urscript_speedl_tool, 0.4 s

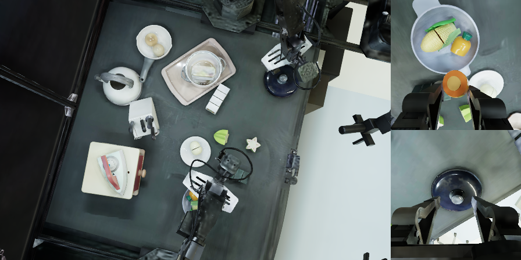R 270 1008 306, 13 97 -20, 86 -1 51, 51. L 33 965 -69, -1 100 8, -85 -6 53, 30. Camera 1082, 0 99 10, 100 0 0

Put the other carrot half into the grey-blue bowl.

speedl(in_tool([0.000, 0.000, 0.000, 0.00, 0.00, 0.00]), a=5) # right
rq_move(53) # right
speedl(in_tool([0.027, -0.015, 0.024, 0.04, 0.05, 0.12]), a=5) # left
rq_move(255) # left
